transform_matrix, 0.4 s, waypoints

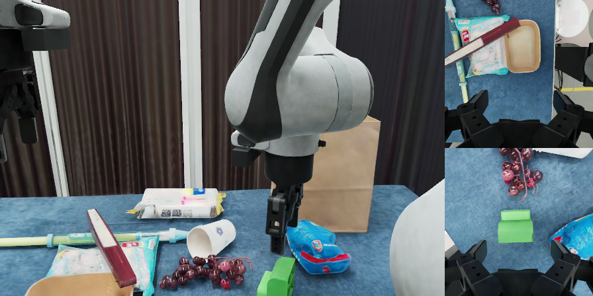R 371 -148 121, 0 0 -100, 91 -42 0, 85. L 325 244 296, -3 -1 -100, -100 -1 3, 85. Camera -186 -27 462, 95 -3 -32, -3 -100 0
right matrix: 0.422 0.907 0.002 0.371 0.907 -0.422 -0.005 -0.148 -0.004 0.004 -1.000 0.121; gripper: 0.085
left matrix: 0.007 -0.999 -0.035 0.325 -1.000 -0.007 -0.008 0.244 0.008 0.035 -0.999 0.296; gripper: 0.085

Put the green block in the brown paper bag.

right matrix: 0.389 0.921 0.002 0.366 0.921 -0.389 -0.006 -0.145 -0.005 0.004 -1.000 0.109
